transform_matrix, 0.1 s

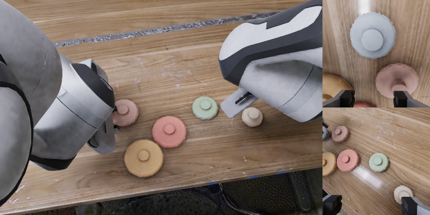R 421 -208 158, 14 28 -95, 51 -84 -18, 68. L 469 82 60, 1 -39 -92, 100 0 1, 45. Camera 83 34 797, 47 -8 -88, -17 -99 0
right matrix: 0.848 0.511 0.140 0.421 0.460 -0.841 0.283 -0.208 0.262 -0.176 -0.949 0.158; gripper: 0.068
left matrix: 0.004 1.000 0.007 0.469 0.919 -0.001 -0.394 0.082 -0.394 0.008 -0.919 0.060; gripper: 0.045

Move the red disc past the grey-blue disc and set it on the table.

right matrix: 0.665 0.729 0.163 0.454 0.624 -0.662 0.415 -0.202 0.410 -0.174 -0.895 0.118; gripper: 0.059
left matrix: 0.001 1.000 -0.003 0.448 0.929 -0.002 -0.370 0.026 -0.370 -0.002 -0.929 0.072; gripper: 0.046
